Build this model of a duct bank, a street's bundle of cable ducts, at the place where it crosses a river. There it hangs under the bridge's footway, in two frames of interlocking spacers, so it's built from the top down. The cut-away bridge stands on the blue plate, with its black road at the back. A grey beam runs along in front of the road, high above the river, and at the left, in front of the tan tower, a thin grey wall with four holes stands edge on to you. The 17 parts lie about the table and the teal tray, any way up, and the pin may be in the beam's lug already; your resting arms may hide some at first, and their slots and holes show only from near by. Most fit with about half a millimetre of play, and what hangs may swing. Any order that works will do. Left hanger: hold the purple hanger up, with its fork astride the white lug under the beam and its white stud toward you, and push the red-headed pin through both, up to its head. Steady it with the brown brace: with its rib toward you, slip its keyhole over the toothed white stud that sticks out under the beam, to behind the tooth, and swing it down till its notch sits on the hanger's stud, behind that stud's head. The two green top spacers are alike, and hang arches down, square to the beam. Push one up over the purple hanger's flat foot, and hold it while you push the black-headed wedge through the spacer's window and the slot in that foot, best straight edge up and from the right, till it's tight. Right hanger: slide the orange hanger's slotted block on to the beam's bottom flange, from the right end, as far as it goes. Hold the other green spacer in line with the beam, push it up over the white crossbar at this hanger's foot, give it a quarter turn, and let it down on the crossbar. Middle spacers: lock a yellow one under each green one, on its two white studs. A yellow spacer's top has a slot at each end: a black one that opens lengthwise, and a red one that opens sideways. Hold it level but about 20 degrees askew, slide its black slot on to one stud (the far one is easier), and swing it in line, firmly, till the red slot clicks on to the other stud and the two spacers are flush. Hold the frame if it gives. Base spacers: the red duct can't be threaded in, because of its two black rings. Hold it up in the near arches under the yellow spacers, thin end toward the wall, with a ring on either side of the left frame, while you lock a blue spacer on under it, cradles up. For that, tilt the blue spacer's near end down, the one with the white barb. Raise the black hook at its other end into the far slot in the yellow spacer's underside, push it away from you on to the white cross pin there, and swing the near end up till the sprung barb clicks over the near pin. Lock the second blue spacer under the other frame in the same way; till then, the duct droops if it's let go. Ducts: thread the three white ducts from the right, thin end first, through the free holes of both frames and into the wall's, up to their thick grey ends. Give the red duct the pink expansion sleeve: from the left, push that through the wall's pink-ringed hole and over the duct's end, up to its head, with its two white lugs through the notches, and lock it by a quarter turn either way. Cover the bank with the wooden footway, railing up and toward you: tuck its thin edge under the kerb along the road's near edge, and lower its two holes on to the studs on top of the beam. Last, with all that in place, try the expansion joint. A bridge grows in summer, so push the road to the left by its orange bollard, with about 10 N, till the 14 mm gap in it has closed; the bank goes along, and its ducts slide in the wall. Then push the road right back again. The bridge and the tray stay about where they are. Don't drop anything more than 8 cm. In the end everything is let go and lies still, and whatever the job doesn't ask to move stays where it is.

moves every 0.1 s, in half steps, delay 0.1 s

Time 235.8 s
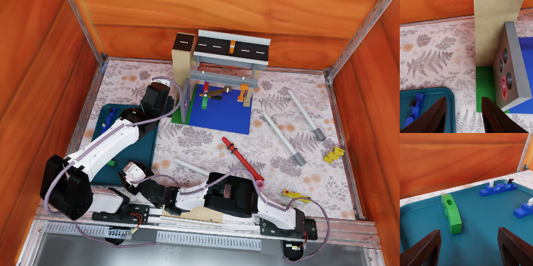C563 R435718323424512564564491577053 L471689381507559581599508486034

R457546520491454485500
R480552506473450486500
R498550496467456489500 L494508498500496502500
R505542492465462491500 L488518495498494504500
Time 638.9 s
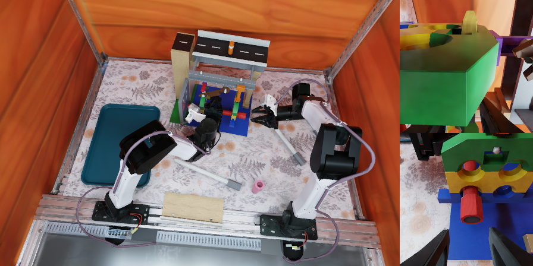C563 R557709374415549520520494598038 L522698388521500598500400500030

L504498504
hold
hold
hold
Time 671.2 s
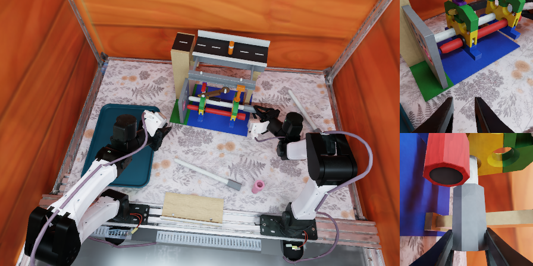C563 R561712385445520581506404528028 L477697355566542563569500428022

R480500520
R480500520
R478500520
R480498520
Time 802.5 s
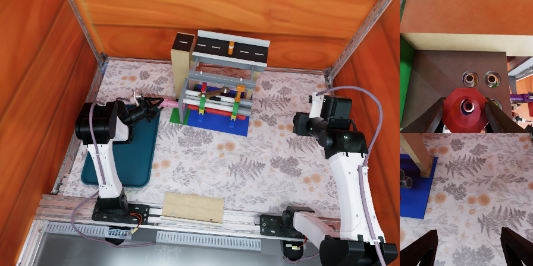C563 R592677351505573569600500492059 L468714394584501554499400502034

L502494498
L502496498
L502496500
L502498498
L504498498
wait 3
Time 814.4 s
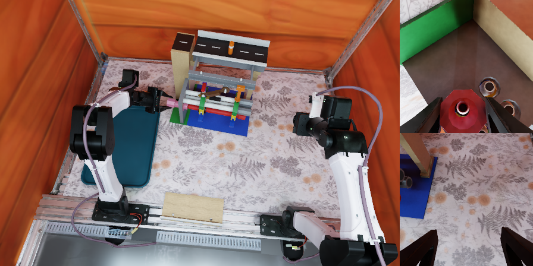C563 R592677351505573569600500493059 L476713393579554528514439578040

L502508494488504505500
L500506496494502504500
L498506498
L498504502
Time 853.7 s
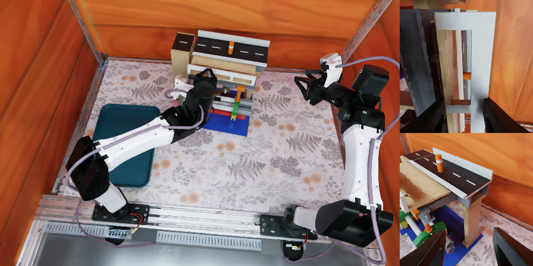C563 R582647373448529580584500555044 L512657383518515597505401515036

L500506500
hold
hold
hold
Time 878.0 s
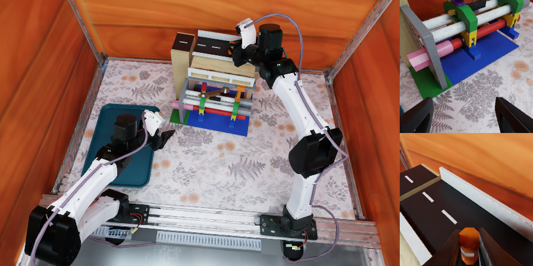C563 R531656415448536577583501556016 L477697355566542562569500427058

R595504508498522494490
R599504508498524494490
R607504509497526492490
R611504509497526492490
R617506509497528492490
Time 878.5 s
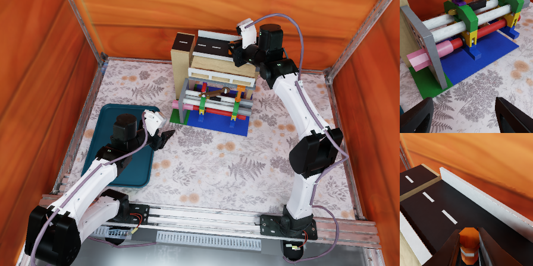C563 R531656415448536577583501556016 L477697355566542562569500427058

R623506510497532490490
R625504510495532490490
R625504510495534490490
R625504510495534490490
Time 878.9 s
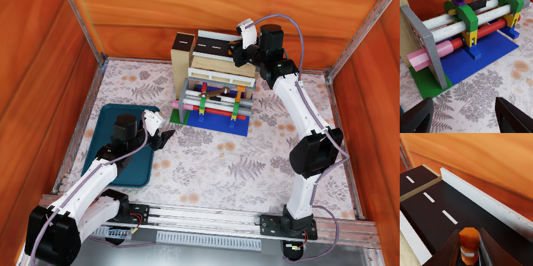C563 R531656415447535577583501556016 L477697355566542562569500427058

R625506510495534490490
R623504510495534490490
R623506510495534490490
R623506510495534490490
R623504510495534490490
R623504510495534490490
R625506510495534490490
R623506510495534490490
R623504510495534490490
R625506510495534490490
R500500500500500500490
hold
R506498502
R506498504
R506498504
R506498504
R506498504
R508498503
R506498504
R506498504
R508498503
R508498503
R506498504
R485500491500494500490
R462504481498486502490
R456506475496484500530
R450508474496482500530
R452508474496482500524
R452508474496484500500
R454510476496484500500
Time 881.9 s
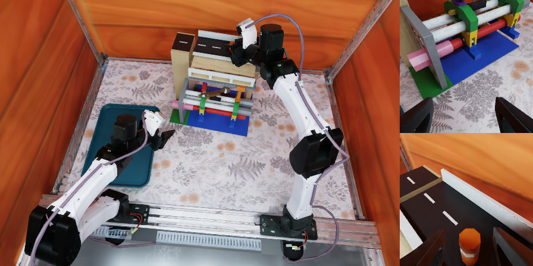C563 R531655415447535577582501557045 L477697355566542562569500427058

R456510475496484500500
R464500477500486502500
R470490474502486502500
R488490457500488502500
R501492436496488500500
R516484420496488500500
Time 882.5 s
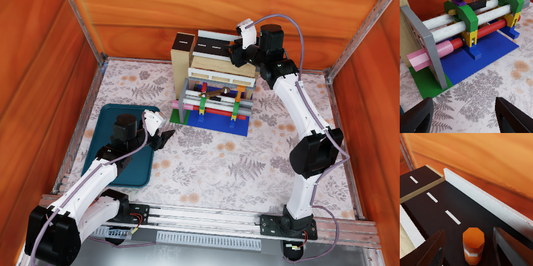C563 R530656414445536576581502558045 L477697355566542562569500427058

R527460418502490500500
R550454424504492500500
R563466431502494500500
R584482427500494500500
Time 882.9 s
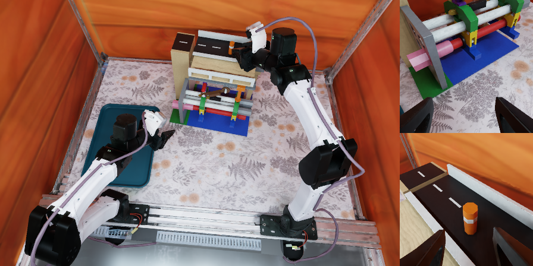C563 R538651406445535576581501558045 L477697355566542562569500427058

R600494422498494500500
R609494405498492500500
R610486391500490502500
R596486376504490502500
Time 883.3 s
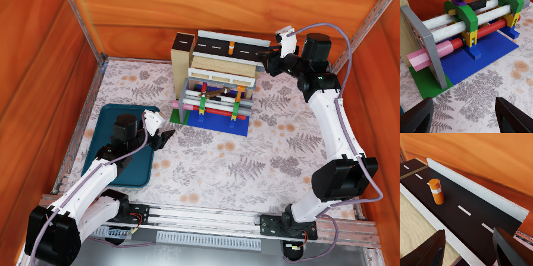C563 R560648399450534580585501553045 L477697355566542562569500427058

R586492369504490502500
R560504377502488502500
R541510390502488502500
R513518417498486502500
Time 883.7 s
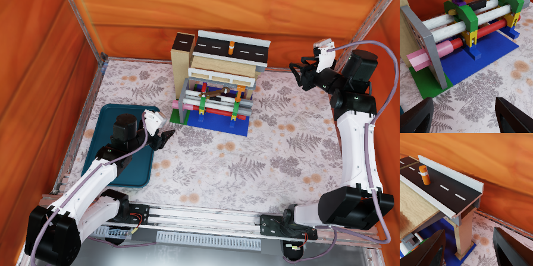C563 R581644383454529584587498549045 L477697355566542562569500427058

R497524436496486502500
R480522455494486502500
R475524466494486504500
R472522472494488504500
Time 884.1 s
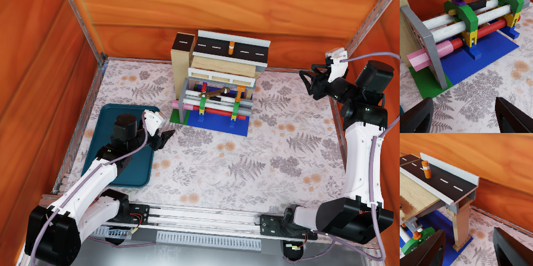C563 R586644376454528584587497549045 L477697355566542562569500427058

R474520474494488504500
R476516476494490502500
R476514476496490502500
R478512480496492502500
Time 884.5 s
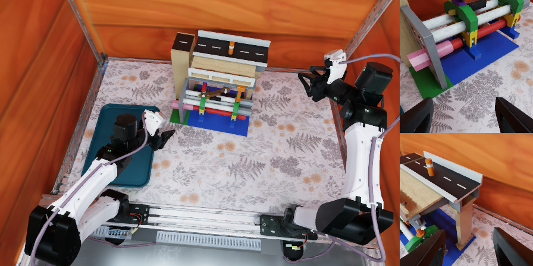C563 R584645375452529583586498551045 L477697355566542562569500427058

R483510487496494502500
R490506495
R496506500
R496506500
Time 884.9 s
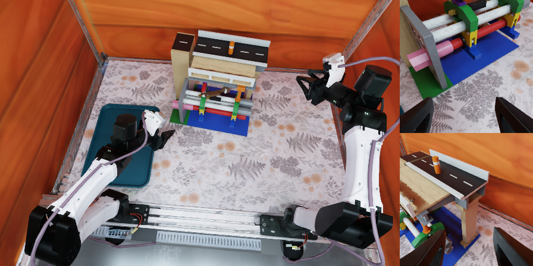C563 R583646373450529581585500552045 L477697355566542562569500427058

R498504502
R498502502
hold
hold
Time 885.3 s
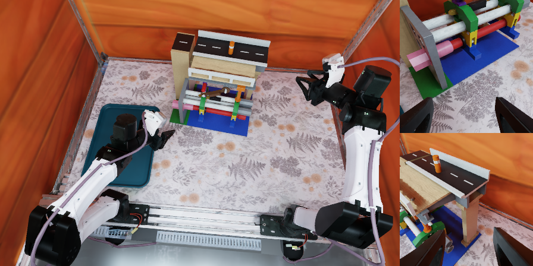C563 R583646372450530581585500553045 L477697355566542562569500427058

hold
hold
hold
hold
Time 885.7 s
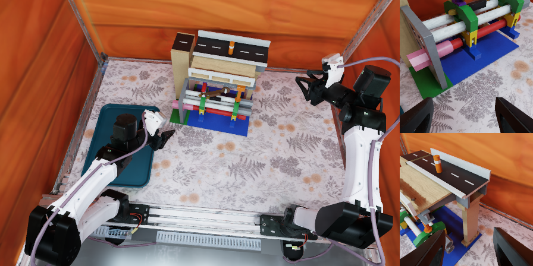C563 R583646372449530581585500553045 L477697355566542562569500427058

hold
hold
hold
hold
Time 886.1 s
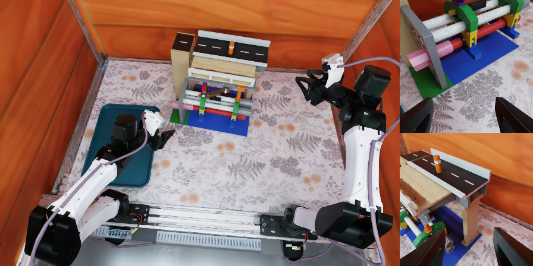C563 R583646372449530581585500553045 L477697355566542562569500427058

hold
hold
hold
hold
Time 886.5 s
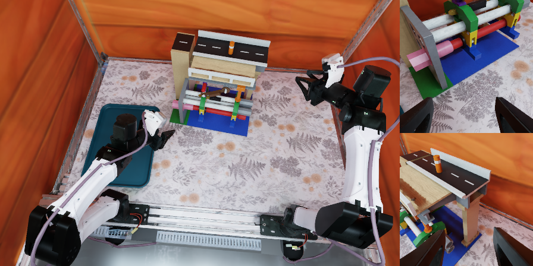C563 R583646372449530581585500553045 L477697355566542562569500427058

done
